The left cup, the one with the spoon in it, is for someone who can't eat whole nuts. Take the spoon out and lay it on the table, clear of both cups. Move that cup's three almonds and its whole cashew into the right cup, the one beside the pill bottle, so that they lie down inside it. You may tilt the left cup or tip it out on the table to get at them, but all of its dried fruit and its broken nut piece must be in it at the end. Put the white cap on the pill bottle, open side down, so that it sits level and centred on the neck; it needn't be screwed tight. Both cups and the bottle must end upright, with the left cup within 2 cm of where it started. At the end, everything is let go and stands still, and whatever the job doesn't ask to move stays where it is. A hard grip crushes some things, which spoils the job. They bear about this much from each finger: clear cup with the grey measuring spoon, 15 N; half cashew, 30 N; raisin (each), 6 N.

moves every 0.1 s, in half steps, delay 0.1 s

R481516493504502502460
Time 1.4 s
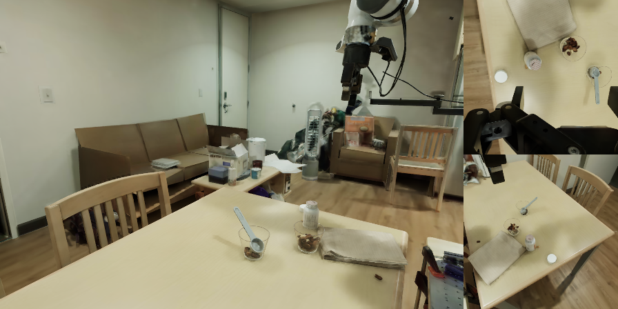C513 R588516462486598483444478420088e663454374

R463534485507504504460
R440552476511508505460
R429562468512510506469
R427562463512510506478
R428560461512510508487
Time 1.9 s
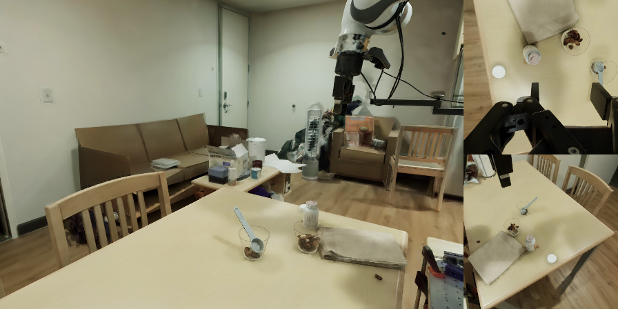C513 R580523461485598488442481421053e662454373

R430558460513512509500
R432556461513512509500
R432556461512512511500
R432556461512512511500
R431556463512512511500
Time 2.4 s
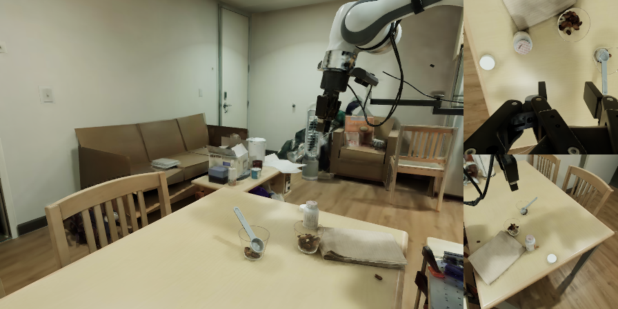C513 R567535455482598497438486423044e661453372

R431558463513512509500
R429560464513512509500
R430560467513510509500
R429564471512510506500
R429564473512510506500
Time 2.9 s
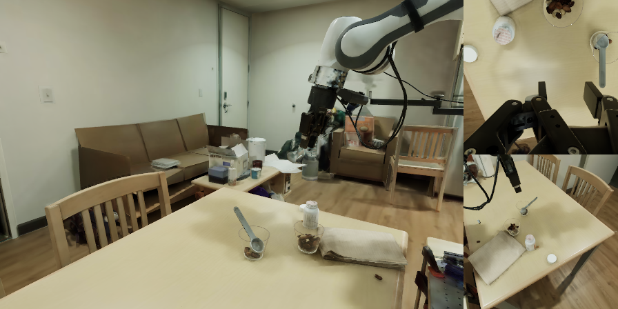C513 R554546449477597506434489425044e658453372

R429564475512510506500
R429564477515510505500
R429564477515510505500
R429564475515510505500
R429564475515510505500
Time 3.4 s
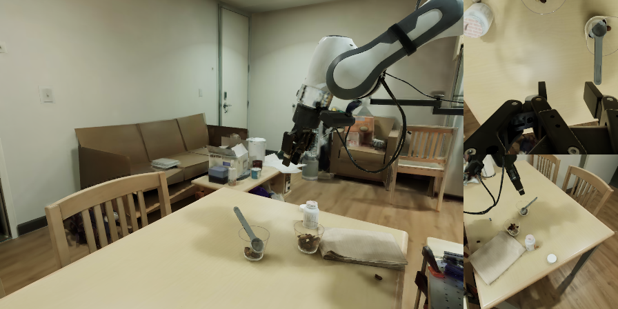C513 R541558443474596514431492428044e649453375

R429564475513510505500
R429564477513510505500
R429564480512510506500
R425564484514512507500
R424562486512512506500
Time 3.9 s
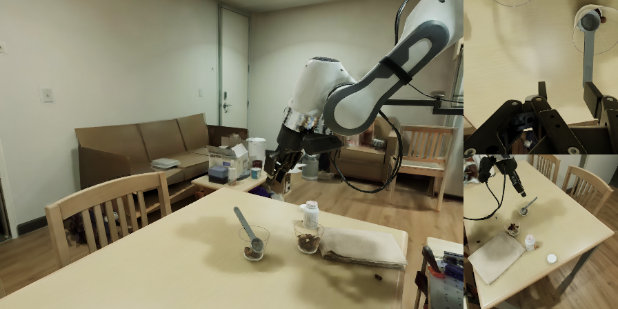C513 R528570437473593524427496432044e638454379

R422558490512510506500
R426550492510508507500
R431542494508508506500
R439536496506506505500
R448526496506506505500
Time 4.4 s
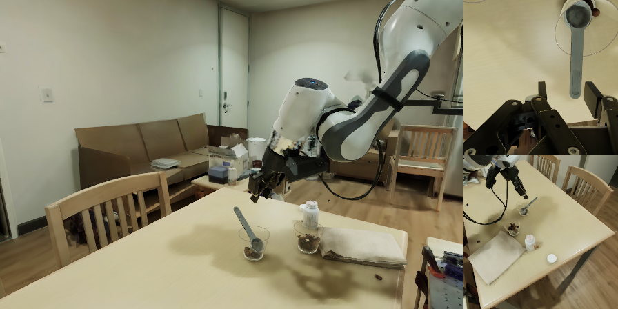C513 R518580433472591532424500435044e627457386

R455520495504504504500
R463516497504504504500
R469512500504504504500
R472510502505502503500
R474510503
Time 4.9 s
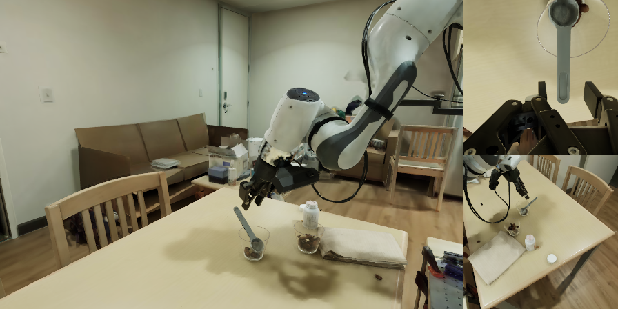C513 R513584431471589534422499437044e621459389

R474510503504502502500
R476510503
R482506504
R486502506
R489500508
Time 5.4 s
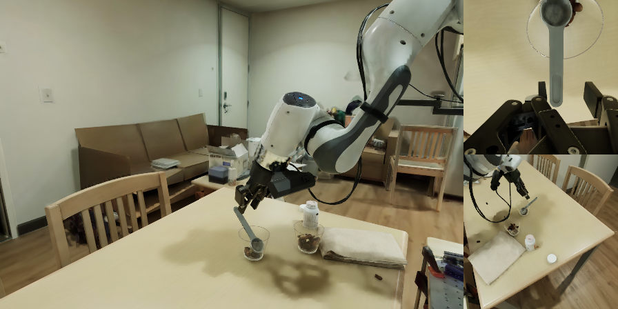C513 R510586430471589535422499438044e618461390

R491498509
R492498507
R492498507
R492498507
R492498507
R492498507
R493498505
R493498505
R496500504
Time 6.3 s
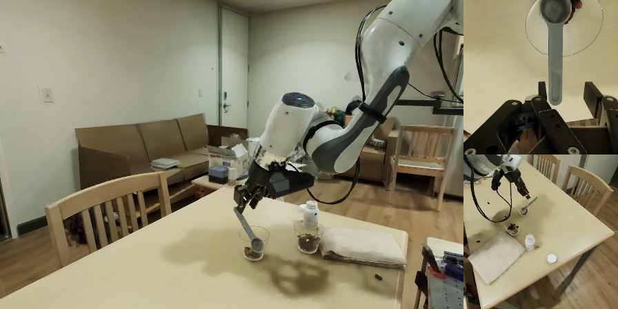C513 R509586431471589535422499438044e618461390

hold
hold
hold
hold
R497516514
R494532521
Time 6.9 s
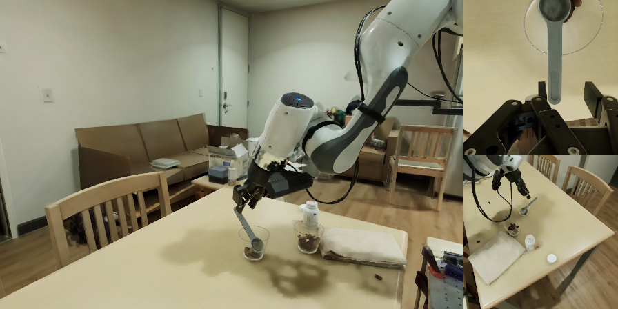C513 R509586431470589536422499438044e617461390

R494534521
R488538519
R484536514
R481530511
R484522505
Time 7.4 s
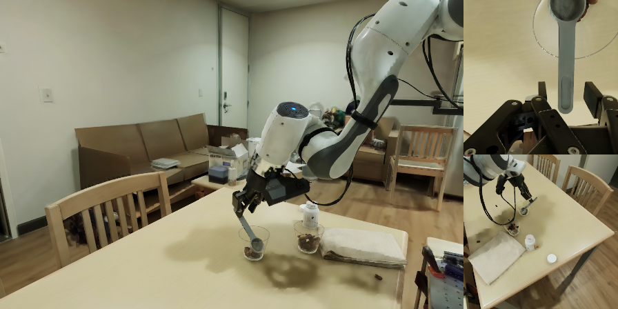C513 R508592435473589538421502439044e613464393

R485518503
R486516502
R486516502
R486518502
R486518502
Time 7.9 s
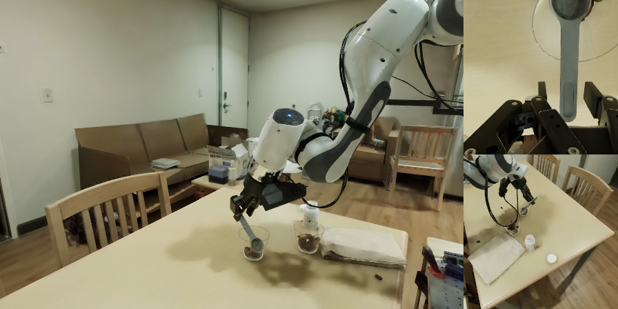C513 R507595437473589538421502439044e610466394

R487514498
R490508497497496505500
R491504495497496505500
R494500495
R494500495
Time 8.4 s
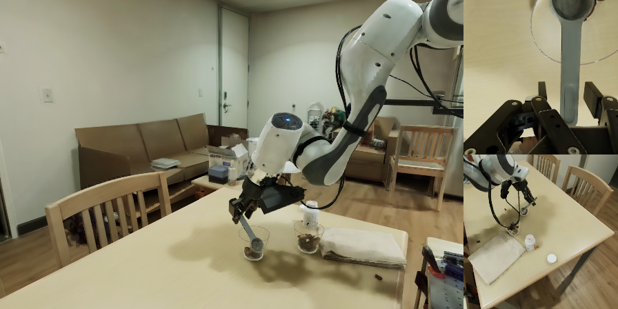C513 R506597438472588538421502438044e608467395

R494500495
R495500493
R495500493
R495500493
R495500493
R494500495
R497500496
hold
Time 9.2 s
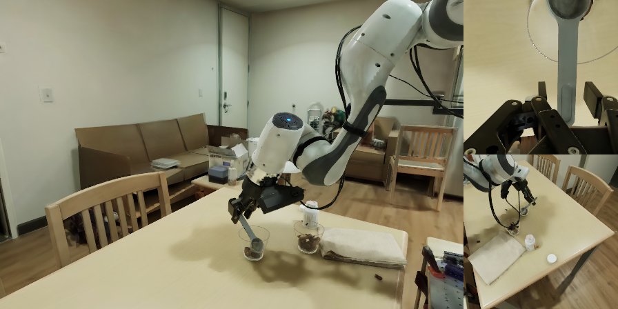C513 R505597438471588537422501438044e608467395

hold
hold
R499500497500500500460
R501500498500500500460
R501500498500500500460
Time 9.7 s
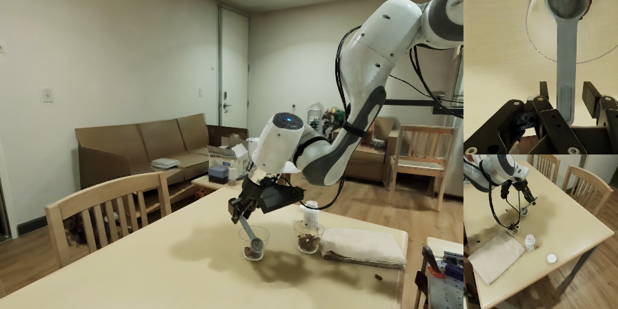C513 R505597437471588537422500438037e608467395

R501500498500500500468
R501500498500500500478
R501500498500500500480
R501500498500500500480
R501500498500500500480
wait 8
R501476503
R498450504
R497434505496500496490
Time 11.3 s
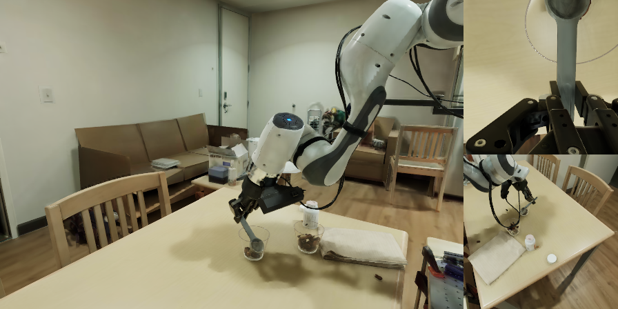C513 R505597437470588537422500438020e608467395

R500422504491500491490
R506432505479500480490
R511448505470498471490
R509462500464496466490
R504474497460496464490
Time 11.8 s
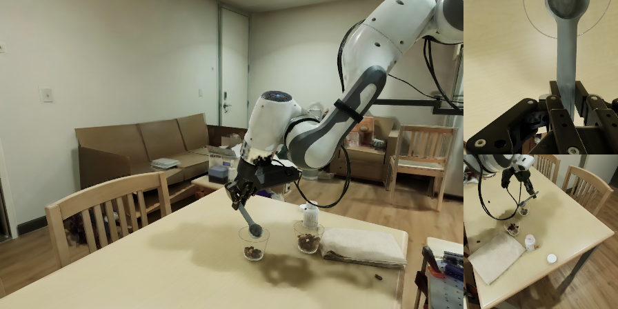C513 R504587438478593528421499439020e612465395

R475488474457496465490
R446502452455496468490
R439512449461494476490
R426522442462494478490
R422526441463496479490
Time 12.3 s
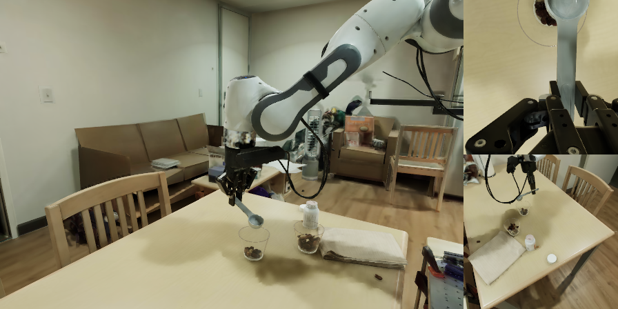C513 R501584435496600509420502440020e608469399

R415526432463496477490
R428518443469496482490
R428528443468496484490
R431536442466498483490
R437536448466498483490
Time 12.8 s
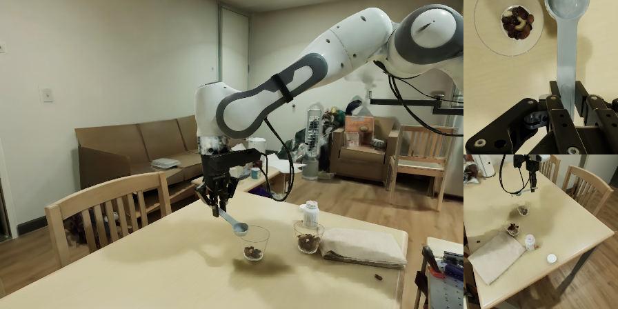C513 R490589426508600495421503439020e595482404

R446554457472498488490
R456572467479496494490
R471572474483496498490
R483568480486496497490
R487556487488498501490
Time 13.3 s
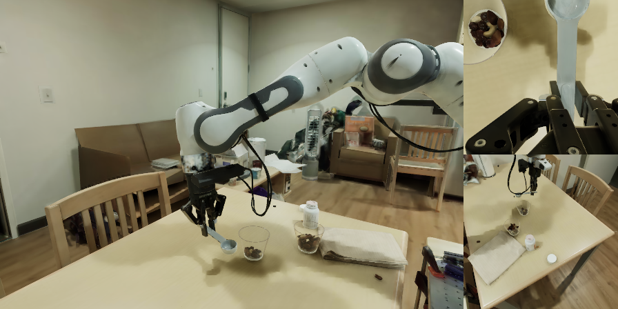C513 R484601421514598486421503439020e585496406

R485544490490498502490
R486536493492496503490
R486528493492496503490
R486524493494496504490
R487514491494496504490
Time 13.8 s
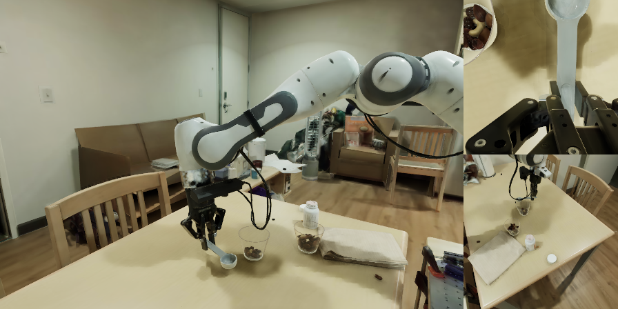C513 R483611421515598485420503440020e583501407

R488512492494496504490
R490510493494496504490
R489512495494496504490
R490516493492496503490
R490514493492496503490
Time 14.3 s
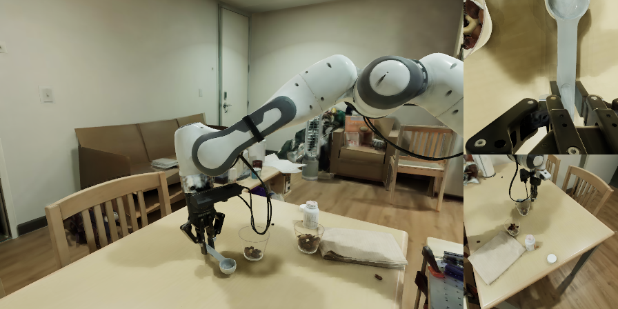C513 R483614420515598485421503439020e582503407

R490508493492498503490
R489502495494498504490
R490498493494498504490
R490496493494496504490
R490496493494496504490
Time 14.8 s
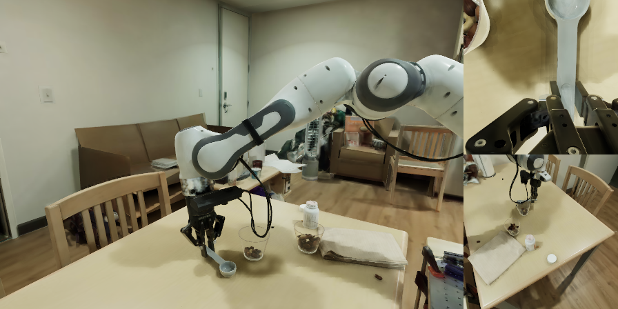C513 R483616421515598485420503439020e582504407

R491496491494496504490
R491496491494498504490
R493496492495498502490
R493496492493498501490
R493496492493498501490
R493496492493498501490
R493496492493498501490
R493496492493498501490
R496496491493498501490
R499498493493498501490
R503498495
R503498495
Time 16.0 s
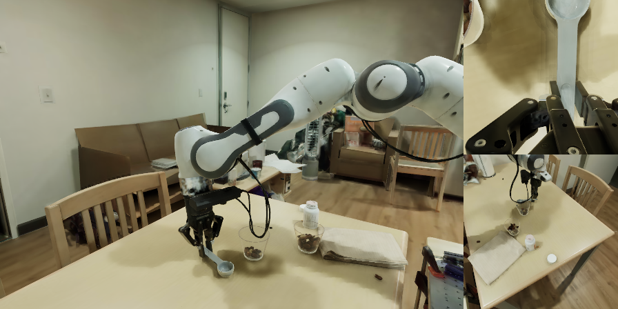C513 R481616420514598483421500439020e581505407

R504496497
R504496497
R504496497
R504496496
R504498496
R504498497
R505498498
R505498498
R505498498499500497514
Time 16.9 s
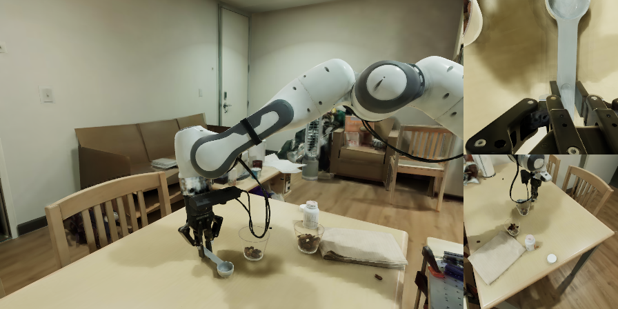C513 R481616420513598483421500439020e581505407

R505498498499500497506
R505496498499500497506
R504496497
R504498497
R504498497
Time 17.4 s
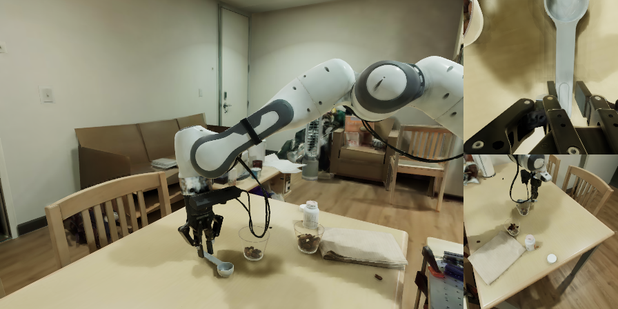C513 R481615420514598483421500439026e581505407

R505498498
R505498498
R505498498
R505498498
R505498498
R504470497
R501440498
R504396497
R511362496
R531364491507490504500
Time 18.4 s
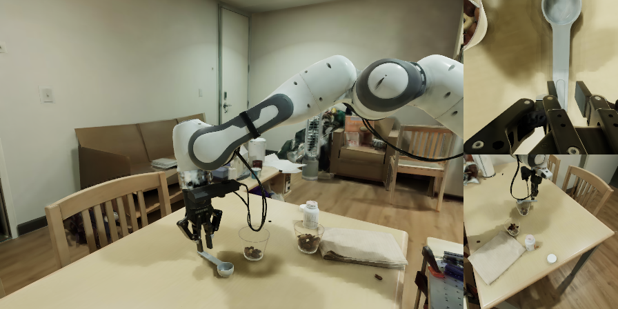C513 R481609420514597482421500439026e582503406

R549380487512484506500
R569422479521474511500
R583456477528466512500
R595482481535460515500
R604496481538458517500
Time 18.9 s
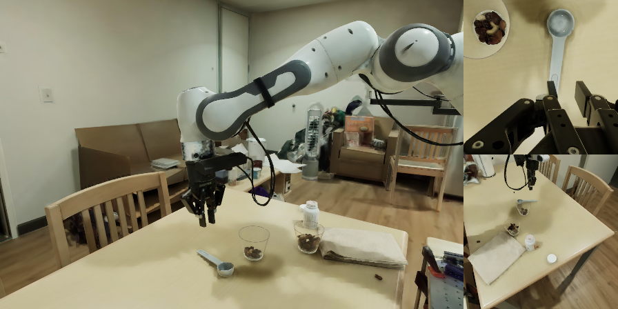C513 R484591418510599491428501430026e590487402

R611500480540458518500
R616498478540456518500
R618496479540456518500
R614492479537458519500
R594490483529468514500
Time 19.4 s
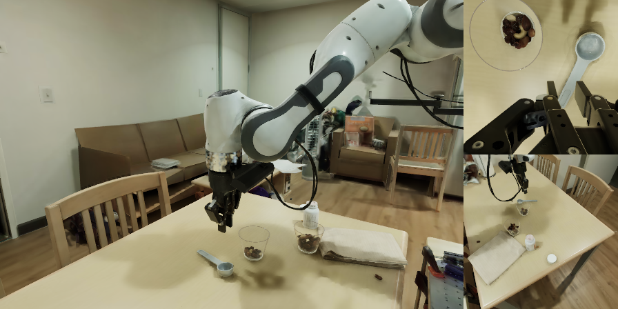C513 R497592415500599513447511416026e601472394

R583490482526472515500
R571492484524474514500
R563494482521476515500
R555496481516480513500
R546500481511486510500
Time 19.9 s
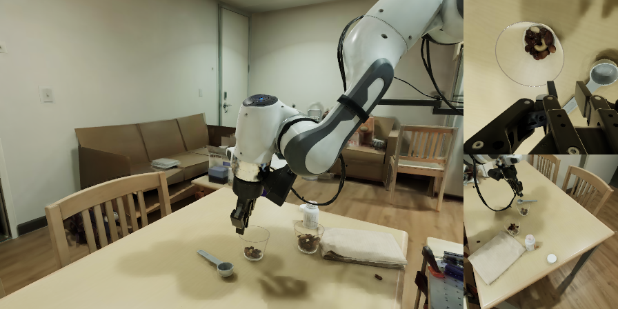C513 R507592414491596526461521410026e610465389

R538502483509490509500
R530506484507492508500
R529510483505492507500
R527512482505492507500
R522508482503494508500
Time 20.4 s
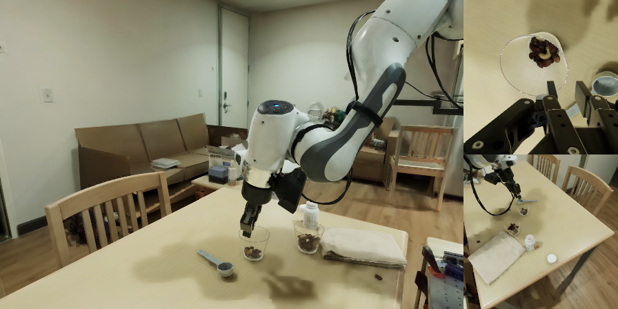C513 R511594413488595530464524410026e612463387

R521504481501494507500
R516500481501496507500
R515496483502496505500
R514496482502496505500
R514496482502496505500
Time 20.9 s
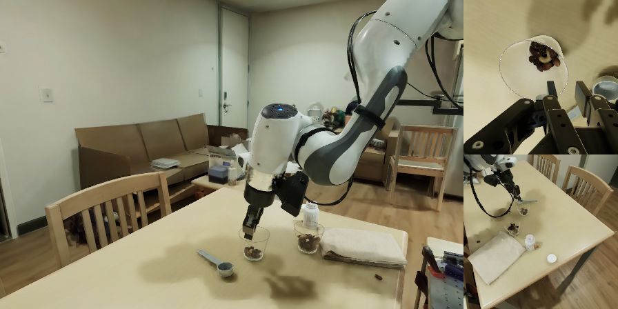C513 R511596413487594530465524410026e612463387

R515496483502496505500
R514496485502496505500
R514496485502496505500
R514496485502496505500
R515496483502496505500
R515496483502496505500
R514496485500496504500
R513494488
R512494490
R512494490
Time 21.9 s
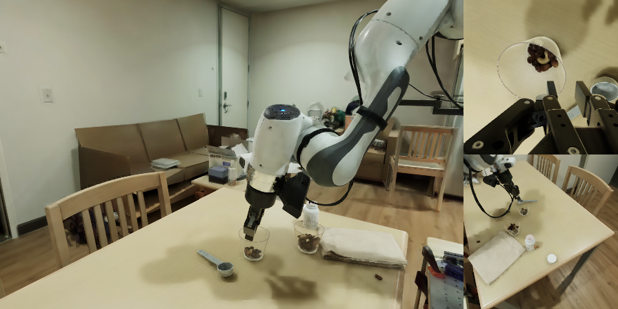C513 R512596413486594531465524410026e613463387

R512494490
R512494490
R511496492
R509496496
R505498498
hold
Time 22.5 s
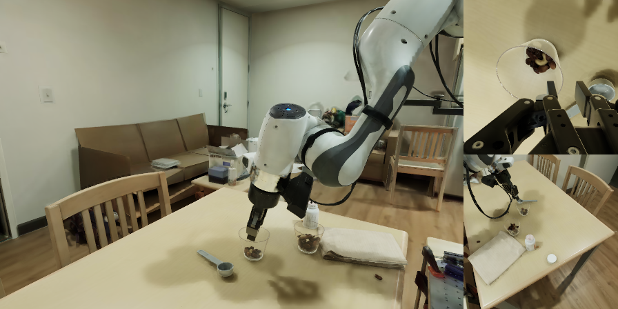C513 R513595411484594530466524409026e614462386

hold
hold
hold
R496516504
R494530508
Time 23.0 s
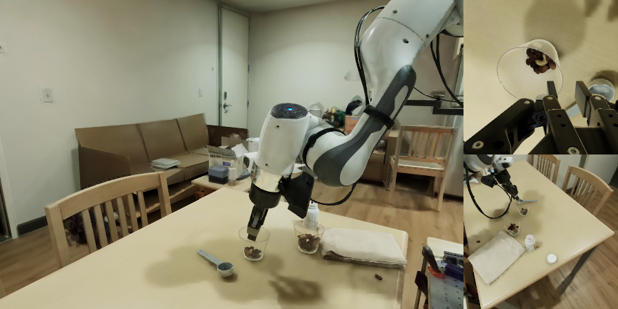C513 R513595411484594531466524409026e614462386

R492542512
R489552512
R488546510
R484542510
R479536510
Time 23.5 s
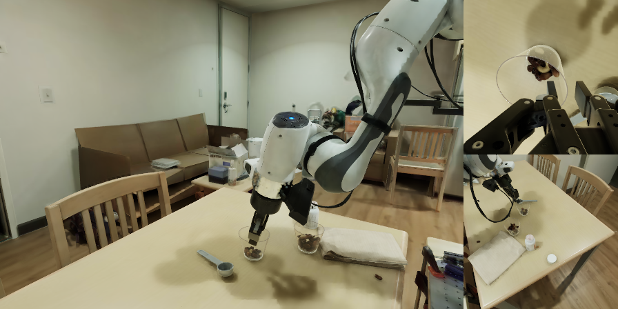C513 R514600413484594531466524409026e612463388

R477534511
R476528508
R476528508
R474528507
R476530508
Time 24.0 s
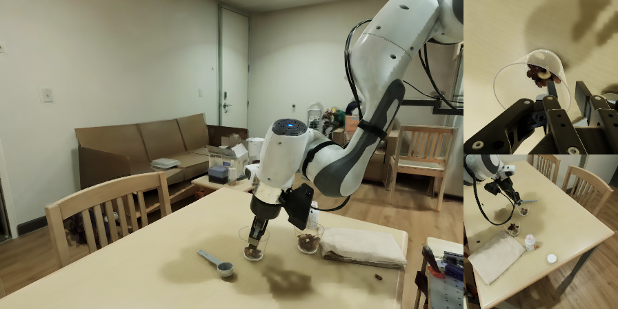C513 R514603414484594530466524409026e609465389

R476530508
R477526506
R476520503
R477516502
R477512502
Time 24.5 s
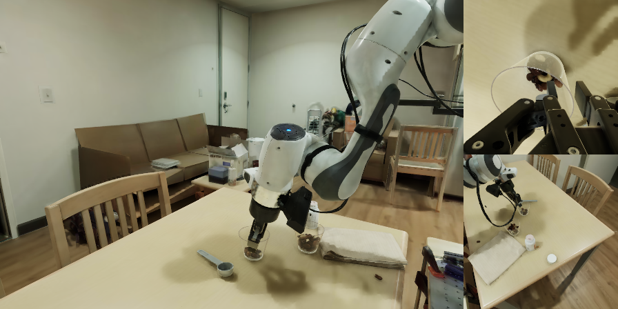C513 R514606415484594530466523409026e608466391

R479512501
R479512501
R479512501
R481512502
R481512502
R481512502
R481512502
R481512502
R481512502
R486510502
R492506503
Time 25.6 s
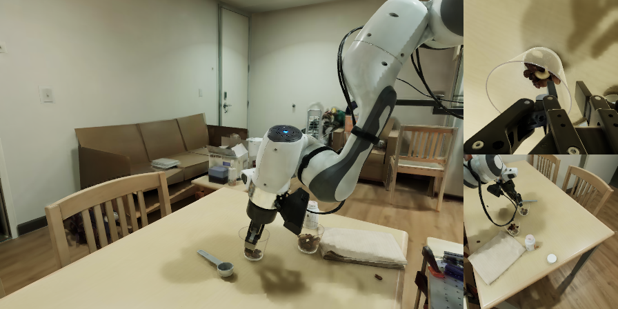C513 R512607415484594530466523409026e606467391

R496502503
hold
hold
hold
hold
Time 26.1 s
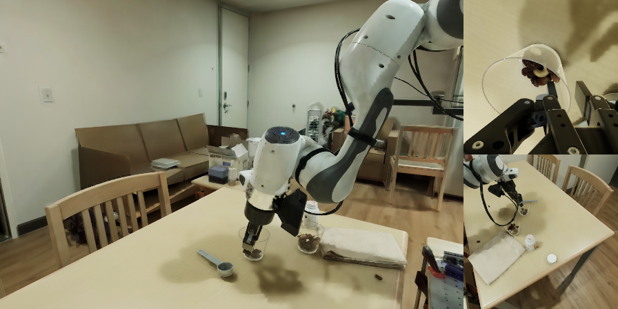C513 R511608415484594530466523409026e605468391

hold
R504500502503500499491
R504500502503500499491
R504500502501500498493
hold
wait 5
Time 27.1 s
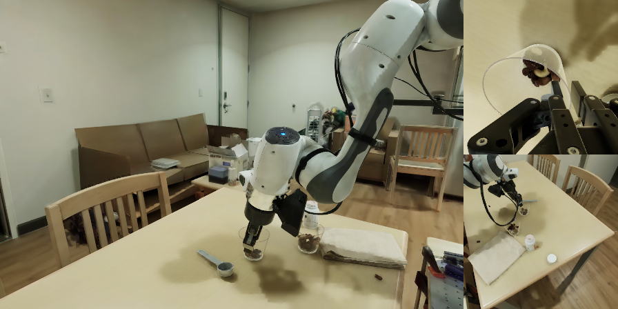C513 R511608415484594531466524409016e605468391

hold
hold
hold
hold
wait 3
R501500498500500500495
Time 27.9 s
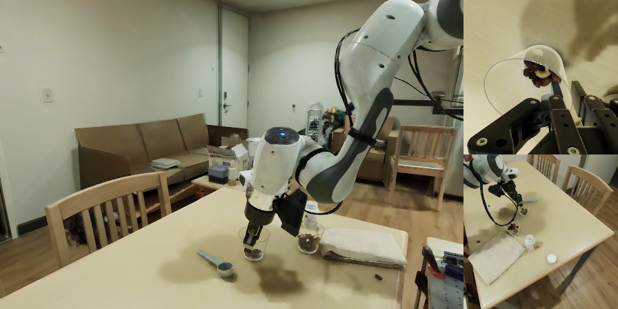C513 R511608415484594531466524409016e605468391

hold
hold
hold
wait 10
R500500500500500500495
R500500500500500500495
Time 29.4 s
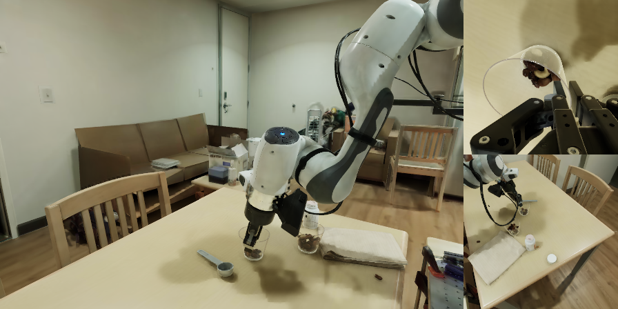C513 R511608415484594531466524409011e605468391

hold
hold
hold
hold
hold
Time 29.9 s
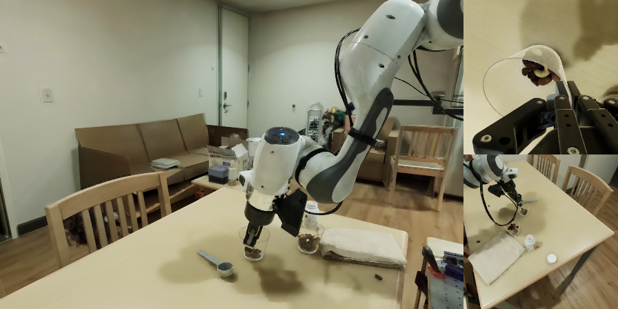C513 R511608415484594531466524409007e605468391

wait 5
R500490500
R500480500
R500472500
R500464500
R502468501
R504476500
R505484498
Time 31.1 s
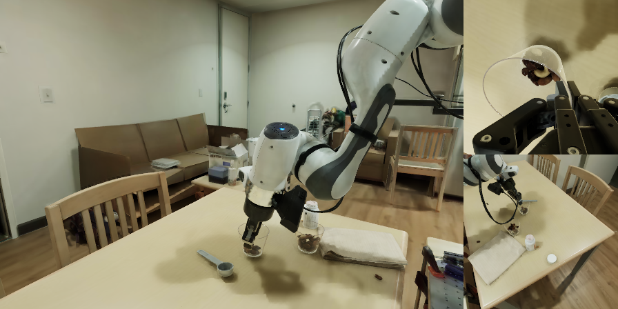C513 R510605415484594531465524409007e606467391

R507490499
R508494497
R508494497
R508494497
R508494497
R508494497
R508494497
